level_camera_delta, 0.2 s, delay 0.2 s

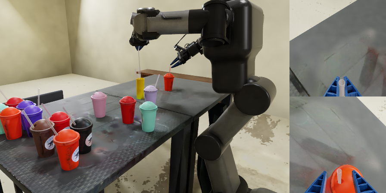R 209 247 1560, -74 64 22, -8 -41 91, 33. L -41 120 1422, -12 59 80, 98 -6 19, 6. Camera 459, 0 30 95, 100 -1 0

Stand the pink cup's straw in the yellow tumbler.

R497504501500500500499 L502523501500500500494
